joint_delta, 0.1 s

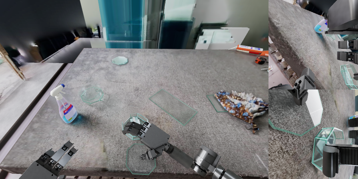R joints -101 92 -127 81 139 -35 29, 345 -14 45, 9 46 -88, -87 -40 -30, 120, tips -59 -31 151, -100 -166 147, -77 -187 143, -6 -90 65. L joints -31 -99 -119 110 -138 -85 -23, 230 300 103, 45 -2 -89, 88 -15 44, 79, tips -60 69 138, -74 156 130, -52 182 130, -11 105 32. Torso joints 55. Base. Camera 58 1 696, 72 0 -69, 0 -100 -1

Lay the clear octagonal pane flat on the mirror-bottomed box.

R497516497491495501491504t500499500i500500500m500500500r500500500 L500500500500500500500501t500500500i500500500m500500500r500500500 B500500500
